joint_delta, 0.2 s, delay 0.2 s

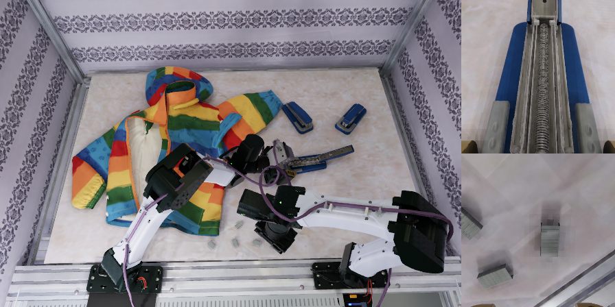R joints 66 81 52 -59 -2 110, 85 -95 64, -3 3 -100, -69 -72 0, 35. L joints -45 137 77 35 31 13, 337 -178 11, 16 -91 -38, -98 -17 1, 59. Camera -150 8 953, 49 1 -87, -2 -100 -1

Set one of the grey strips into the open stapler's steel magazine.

R509512483514521530499 L500500500500500500485
